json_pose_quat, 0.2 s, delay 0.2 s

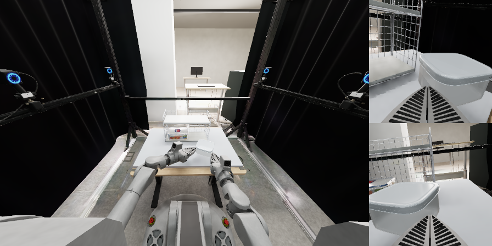R 397 -166 80, 97 3 -23, 0 -99 -11, 0. L 451 -44 77, 63 -74 -24, -74 -66 11, 0. Base. Camera -123 26 621, 87 1 -49, 1 -100 0
{"right": {"position": [0.397, -0.166, 0.080], "rotation": [0.043, -0.785, 0.032, -0.617], "gripper": 0.000}, "left": {"position": [0.451, -0.044, 0.077], "rotation": [0.288, 0.732, -0.291, 0.544], "gripper": 0.000}, "base": [0.000, 0.000, 0.000]}

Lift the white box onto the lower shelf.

{"right": {"position": [0.450, -0.164, 0.076], "rotation": [0.100, -0.785, -0.040, -0.610]}, "left": {"position": [0.486, -0.036, 0.076], "rotation": [0.235, 0.757, -0.224, 0.567]}}
